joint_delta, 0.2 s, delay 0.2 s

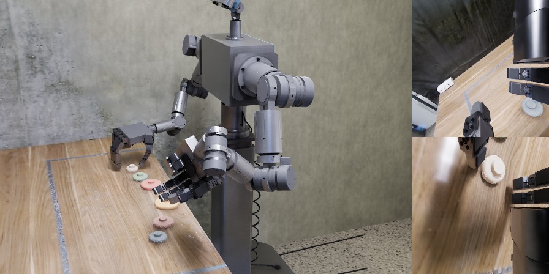R joints 103 -57 11 72 -94 -58 -44, 340 -292 31, 5 3 -100, -86 50 -3, 78, tips -106 -34 153, -147 -116 151, -124 -136 153, -51 -80 42, -35 -101 40. L joints -96 -67 -130 109 -84 -133 -35, 345 399 206, 90 26 -36, 26 -96 -4, 66, tips -107 46 148, -132 115 147, -110 135 150, -47 84 40, -29 104 39. Torso joints 11. Base. Head 0 60. Camera 652 1705 878, -29 -89 -34, -95 31 0

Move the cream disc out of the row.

R501498498493498498505499r500500499l500500500 L500500500500500500500497t500500500i500500500m500500500r500500499l500500500 E500500
